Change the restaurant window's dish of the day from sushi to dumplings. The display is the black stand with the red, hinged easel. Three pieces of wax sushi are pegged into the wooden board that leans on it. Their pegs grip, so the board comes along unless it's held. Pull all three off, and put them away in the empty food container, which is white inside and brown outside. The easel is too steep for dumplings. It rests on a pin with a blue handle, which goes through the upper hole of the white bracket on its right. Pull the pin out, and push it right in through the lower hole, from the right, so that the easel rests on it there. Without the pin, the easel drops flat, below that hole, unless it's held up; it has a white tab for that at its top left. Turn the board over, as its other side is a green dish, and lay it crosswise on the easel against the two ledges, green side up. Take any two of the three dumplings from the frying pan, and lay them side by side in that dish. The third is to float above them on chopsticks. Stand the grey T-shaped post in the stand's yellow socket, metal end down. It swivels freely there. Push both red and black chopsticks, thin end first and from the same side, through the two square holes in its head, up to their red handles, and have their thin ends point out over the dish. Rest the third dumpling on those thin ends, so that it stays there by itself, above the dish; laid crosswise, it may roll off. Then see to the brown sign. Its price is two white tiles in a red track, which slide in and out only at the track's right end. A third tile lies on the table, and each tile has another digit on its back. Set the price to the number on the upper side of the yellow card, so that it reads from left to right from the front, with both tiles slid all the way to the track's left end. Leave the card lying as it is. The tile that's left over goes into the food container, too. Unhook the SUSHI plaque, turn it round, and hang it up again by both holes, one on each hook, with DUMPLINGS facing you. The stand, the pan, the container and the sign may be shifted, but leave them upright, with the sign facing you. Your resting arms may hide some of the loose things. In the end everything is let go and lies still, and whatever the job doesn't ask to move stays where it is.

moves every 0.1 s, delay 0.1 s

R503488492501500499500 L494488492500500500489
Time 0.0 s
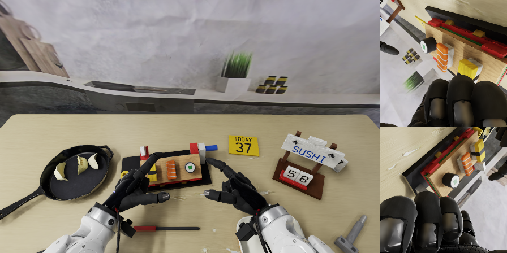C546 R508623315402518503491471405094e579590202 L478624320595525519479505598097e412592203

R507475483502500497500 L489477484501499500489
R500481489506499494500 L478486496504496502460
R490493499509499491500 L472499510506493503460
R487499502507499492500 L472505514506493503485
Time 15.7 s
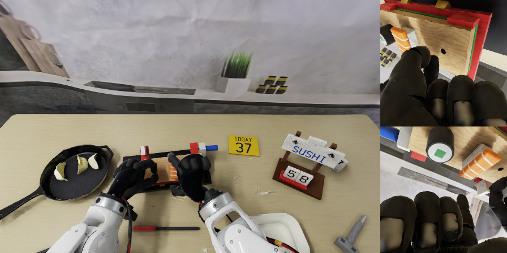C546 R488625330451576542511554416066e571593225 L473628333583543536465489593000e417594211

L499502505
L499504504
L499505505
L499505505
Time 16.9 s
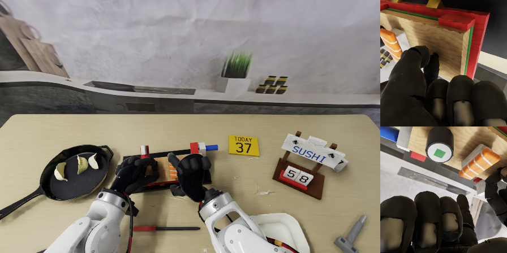C546 R488625331451576543511554417066e569593226 L473630336583543536465489593000e418594214

R496507506
R492513512501501500500
R491515512
R492515510
R493514509
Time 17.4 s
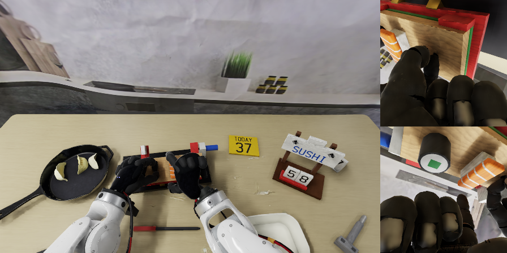C546 R485630335452576544510555417066e565594229 L473630336583543536465489593000e418594214

R493513508
R496508504499499500460
R498504501499500500460
R500503500500500499460
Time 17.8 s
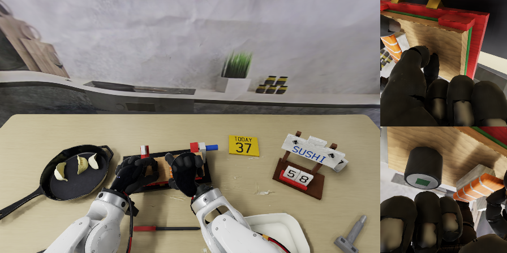C546 R484632338451575544510555417052e562594231 L473630336583543536465489593000e418594214

R501503499500500499460
R501503499499500499460
R501500497
R501497494
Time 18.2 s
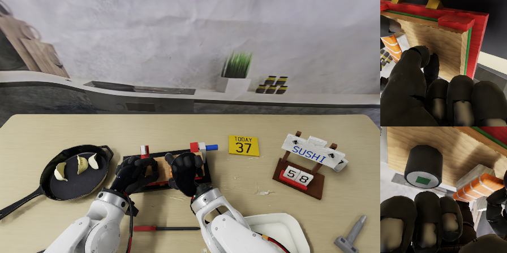C546 R484632338451576543510554417052e562594231 L473630336583543536465489593000e418594214

R501493491
R500489490
R500483485
R500478481
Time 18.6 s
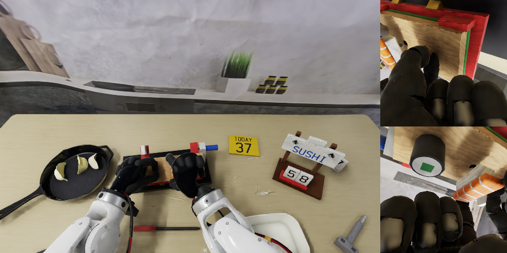C546 R485628334452576543510554416052e566594228 L473630336583543536465489593000e418594214

R498485486
R497495494
R498500497
R499501498
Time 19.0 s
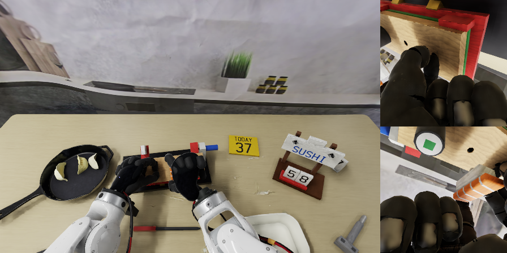C546 R485624331452576543510554417052e569593226 L473630336583543536465489593000e418594214

R499501498
R499501498
R499501498
R499501498
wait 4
R513497493501495495490
R526495487501490490490
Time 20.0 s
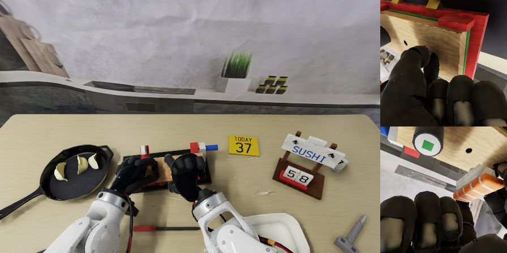C546 R486624329452577542515554417052e572592225 L473630336583543536465489593000e418594214

R522495492501493493490
R521493491501492493490
R527494486500489490490
R522496493500494492490
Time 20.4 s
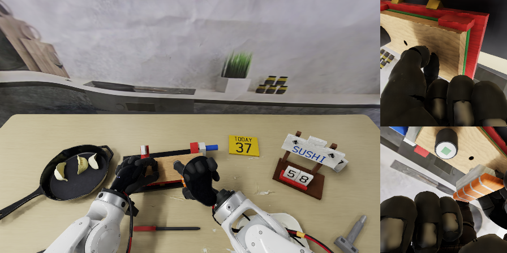C546 R497623324458584536534551421052e585587225 L473630336583543536465489593000e418594214

R520494493501493493490
R526495487501489490490
R523496493501493493490
R520494493501493493490
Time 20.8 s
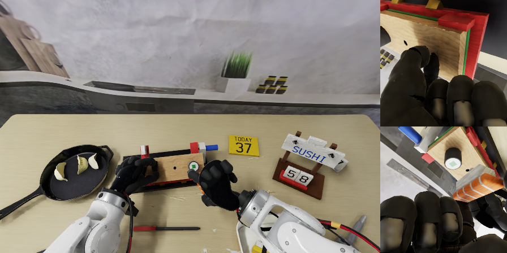C546 R506622320465588532548546426052e596579224 L473630336583543536465489593000e418594214

R526496488501489490490
R521497494502493493490
R521497494502493493490
R526498487501489490490
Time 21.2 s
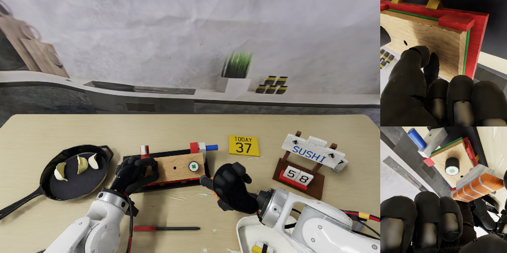C546 R516622314473592528565539435052e604571223 L473630336583543536465489593000e418594214

R522499493501493492490
R520498493501493493490
R526499488501489490490
R521499494501493493490
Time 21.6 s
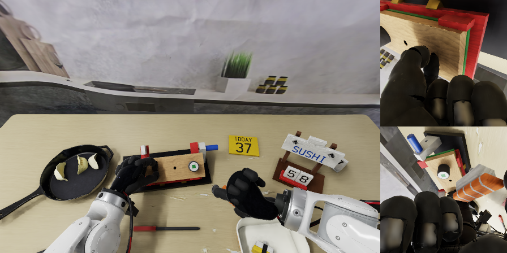C546 R525623310481595526576531443051e610564223 L473630336583543536465489593000e418594214

R519500493501493493490
R526502487501489490490
R521501492500493493490
R520503492500493493490
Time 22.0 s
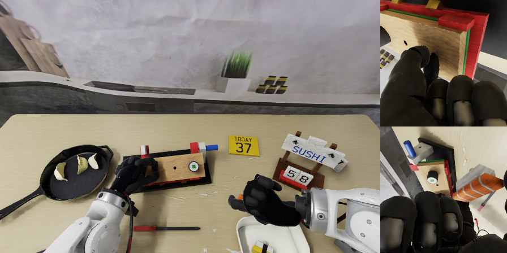C546 R534624306489596525585522452051e614556222 L473630336583543536465489593000e418594214

R526506488501490490490
R522504493501493492490
R521506492500493492490
R526509488500490490490
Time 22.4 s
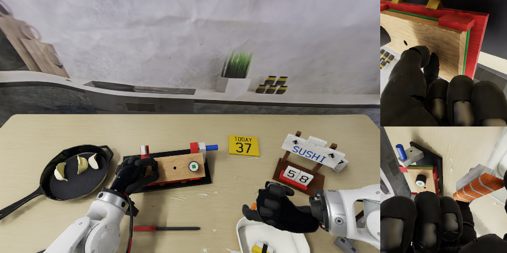C546 R542626301498597525593511465051e616551222 L473630336583543536465489593000e418594214

R522507492500493493490
R514510496500496496490
R512515496500496496490
R511516496500497496490
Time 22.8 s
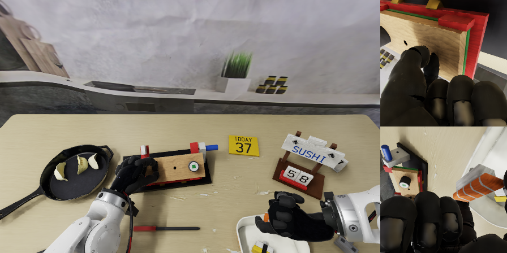C546 R550631298505597525596502473051e617549222 L473630336583543536465489593000e418594214

R506510498
R502508500
R500509501
R500510500
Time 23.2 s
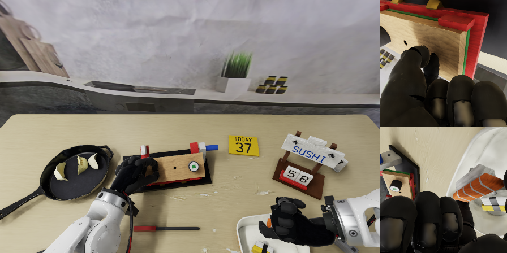C546 R552635298506597525597500474051e616551222 L473630336583543536465489593000e418594214

R500509500
R500508500
R500507500
R500507500
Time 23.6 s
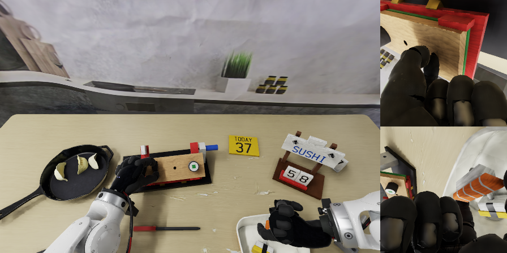C546 R552638298506597525597500474051e615553223 L473630336583543536465489593000e418594214

R500505500
R500503500500499500514
R500501500500499500511
R500500501500500500508
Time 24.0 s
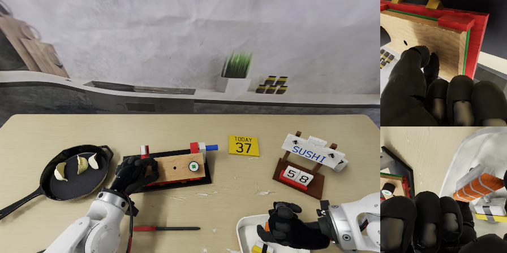C546 R552640297506597525597500475056e615554223 L473630336583543536465489593000e418594214

hold
hold
hold
hold
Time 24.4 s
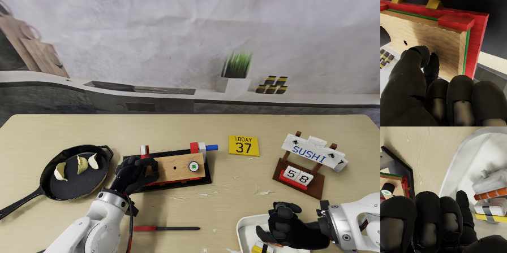C546 R552639297506597525597500475057e616552223 L473630336583543536465489593000e418594214

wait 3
R499483501
R498466502500501501500
R487468511501506507500
R477480517501511511500
R472491516500512513500
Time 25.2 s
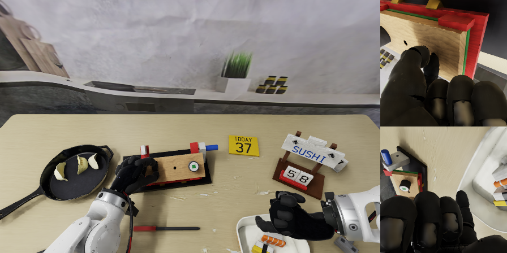C546 R547629301500597524594508466057e616552222 L473630336583543536465489593000e418594214

R472495517500512514500
R473498518499513513500
R474498518499514513500
R473497518500514514500
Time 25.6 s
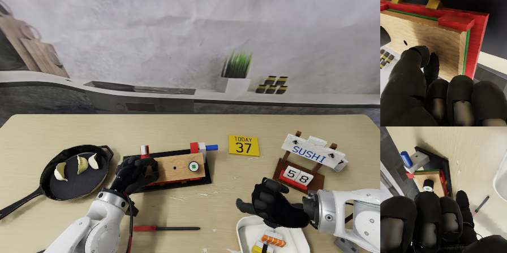C546 R535627309485596525582526449057e612560223 L473630336583543536465489593000e418594214

R474498517500513513500
R474498517499513513500
R474497518499514514500
R474497518500514514496
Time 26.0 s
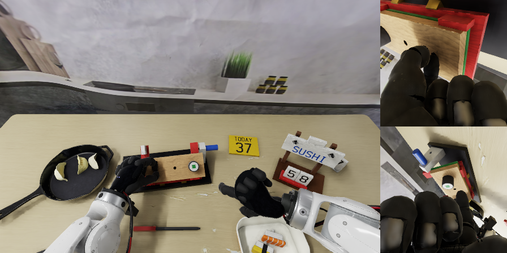C546 R522626317470591529560542432057e604571223 L473630336583543536465489593000e418594214

R474498518500513513500
R474498518499513513500
R474498518499514514500
R476498517499513512500
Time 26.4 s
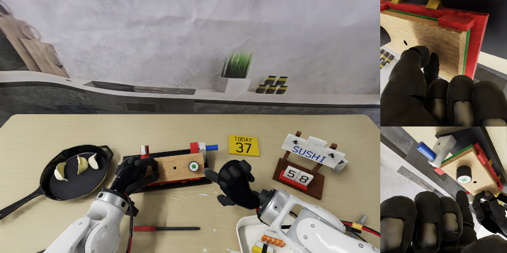C546 R512625324460585535540550423056e595580223 L473630336583543536465489593000e418594214

R480500514499510510500
R485499512500508509500
R493499506500505505500
R494499505500504503500
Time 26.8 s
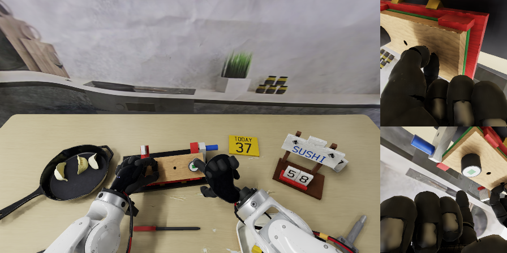C546 R505624328455580539525553419056e586587223 L473630336583543536465489593000e418594214

R494499507500505504500
R492499506500504504500
R495499505500504504500
R495499505500504503500
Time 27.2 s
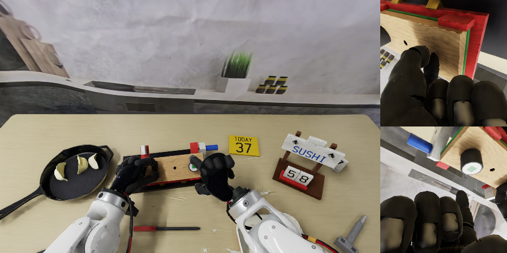C546 R502624331453578541517554418056e582589223 L473630336583543536465489593000e418594214

R495499505500503503500
R495500505500503503500
R497499505500503503500
R499498503
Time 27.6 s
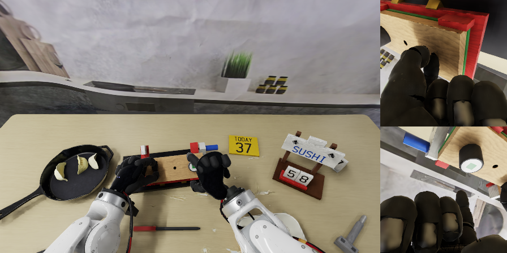C546 R500624332451576543512554417056e579590223 L473630336583543536465489593000e418594214

R501498502
R502499501
R501499501
R501499501
R501499501
R502499501
R502499501
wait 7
R497507506
R493514511
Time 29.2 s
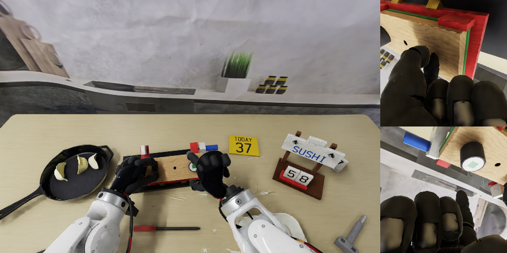C546 R500625333451576544511555417056e577591224 L473630336583543536465489593000e418594214

R492515512
R493514509
R494513508
R493513508
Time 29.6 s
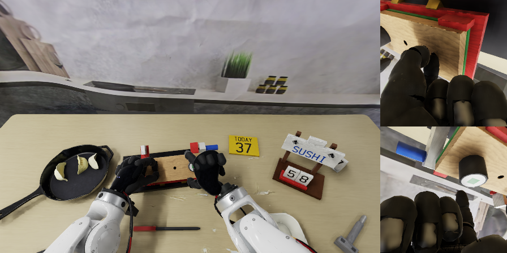C546 R498630338451576544510554417056e572592228 L473630336583543536465489593000e418594214

R495507505500499499460
R497502501500499499460
R499501500500500499473
R499501500500500499475
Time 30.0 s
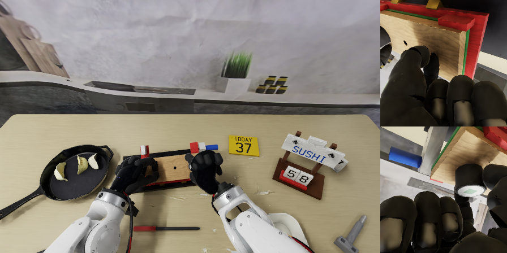C546 R497632339451576544511555417028e570592230 L473630336583543536465489593000e418594214

R499501500500500500475
R499501500500500500475
R499498497
R499495495
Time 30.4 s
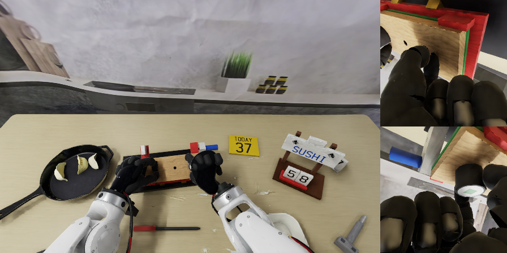C546 R497632339452576544511555417028e571592229 L473630336583543536465489593000e418594214

R500491492
R500489491
R500483486
R500477482
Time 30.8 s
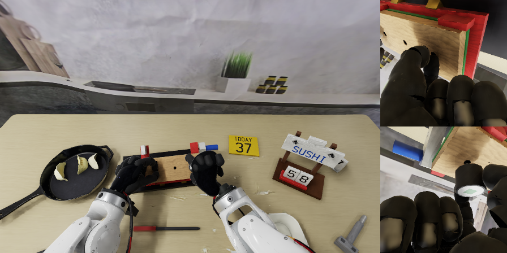C546 R498626334452576544511554417028e574592226 L473630336583543536465489593000e418594214

R499484488
R499494496
hold
hold
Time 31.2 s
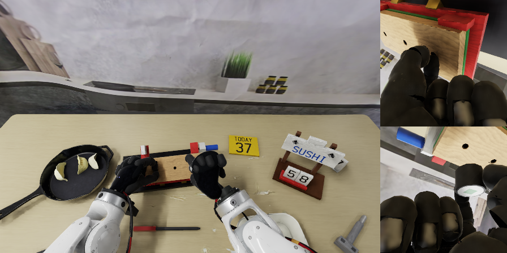C546 R498623332452576544511555417028e579590222 L473630336583543536465489593000e417594214

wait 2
R509500489495499499490 L498495496502501502514
R520501478491498498490 L496489493504503505506
R524500474492497498490 L495486491504504506500
R522499474492497498490 L497491495505504508500
R522500474491498498490 L499495499506505509500
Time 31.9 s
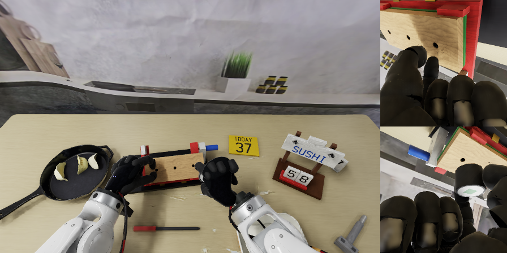C546 R507624323453582532515543411028e588586217 L470627334580549535471481594003e414593213

R522499474491498499490 L500496501506505509505
R522500474491497499490 L499496502506505510506
R523500474491497498490 L499497501506506510500
R523500474491498498490 L500496501506506509500
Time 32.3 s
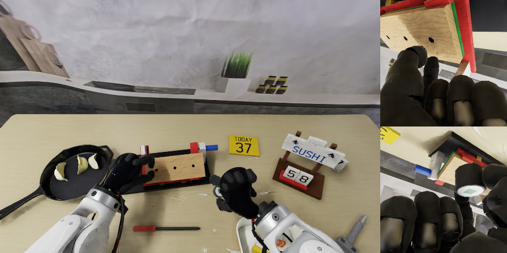C546 R517625312454587518519530406028e599578211 L470626334575557533481470594003e410591215

R523500474491498498490 L499497502506505510500
R523500474491497498490 L499497502506505510500
R523500475491497498490 L499496502506505509500
R523501474491498498490 L500496501506506510500
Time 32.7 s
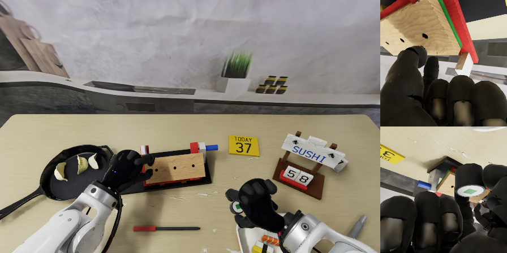C546 R527625301456590505523516404028e609566207 L469625335568565534492460592003e406589217

R523501473491498498490 L500497501506506510500
R523501474491497498490 L500496502506505509500
R520510478492498498490 L499496502507506511505
R517519481493498498490 L499496502508508514505
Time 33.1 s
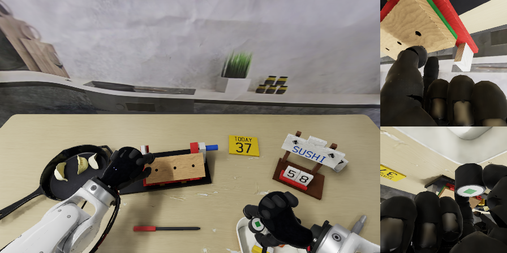C546 R536627292459591492526504404028e615556206 L468624336560572534506453588005e403587220

R510527488496499499490 L498495502508508515505
R504529497 L499494502508508514500
R500519498 L501495501505505508500
R500506500500501501515 L501495502506505508500
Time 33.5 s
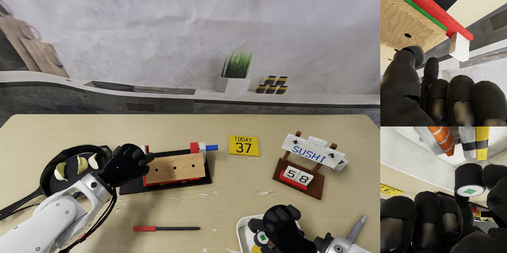C546 R538636288460591488527500404028e614556205 L467623337550579537523447582009e399584223

R500501501500500500515 L500496501508507512500
R500501500500500500512 L499495502508508514505
L499495502508508515505
L500494502509508514500
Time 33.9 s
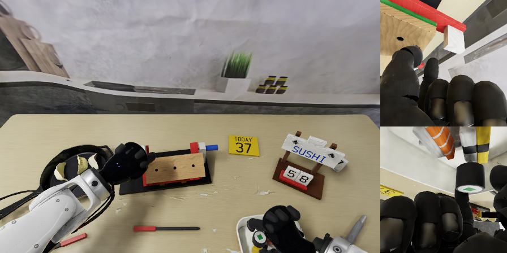C546 R538636289459591489527500404037e614557205 L466622337537583541542445572012e396581226

L499494502509509514500
L500495501508509514500
L499494502508508514500
L500495501508508515506
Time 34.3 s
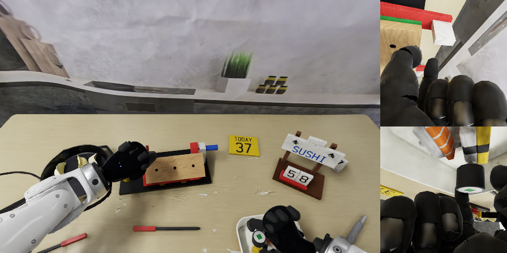C546 R538636289459591489527500404037e614557205 L465621338524584548561449560012e393577229

L500495502509508515506
L500495502508508514505
L500495501508508514500
L500494501509508514500
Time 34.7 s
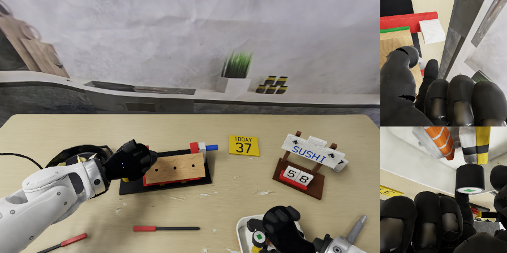C546 R538636289459591489527500404037e614557205 L463620340510582556577458547019e391574232

L500495501508509514500
L500495501508509514505
L499495502508508514505
L500496501508508515505
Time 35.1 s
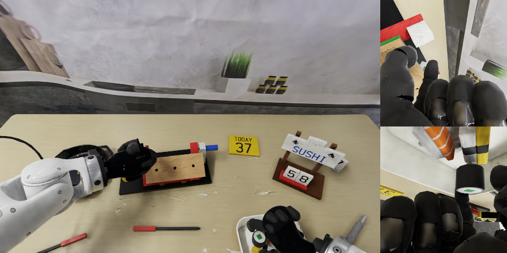C546 R538636289459591489527500404037e614557205 L462618341500576565590471533022e389570235

L500495501508508515500
L500495501508508514500
L500495501508508514500
L500496500508508514505
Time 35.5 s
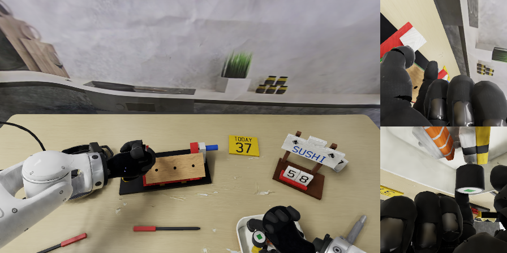C546 R538636289459591489527500404037e614557205 L461617342492566574597488521025e387567237

L500496500508508514505
L500498499504505509500
L502499499500502502500
L502500499
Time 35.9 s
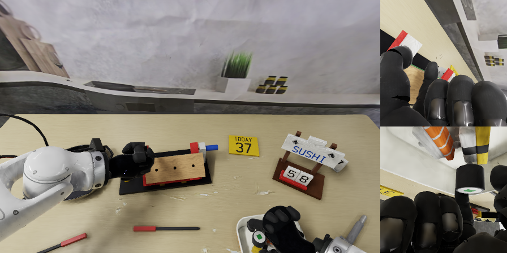C546 R538636289459591489527500404037e614557205 L461616342489560579599499514028e386565239

hold
hold
L502500499
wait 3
R499483501
R499467503
R492472517500500502493
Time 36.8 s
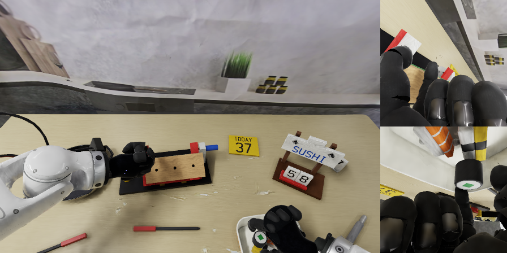C546 R538629290459590488527499404037e614557206 L461616342489560579599499514028e386565239

R487487529498501504493
R486492534498503504500
R487496535499503504492
R486499535499503505492
